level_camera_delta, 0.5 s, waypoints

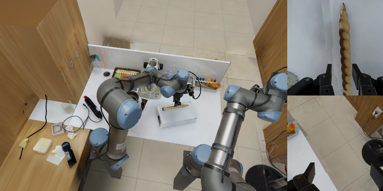R 642 850 567, 32 88 35, 73 0 -68, 88. L 227 1145 722, -1 100 0, 12 0 -99, 34. Camera 1265, 0 82 57, 100 0 0

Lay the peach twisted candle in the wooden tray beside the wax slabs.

R500500500500500500501 L511505492501494500501
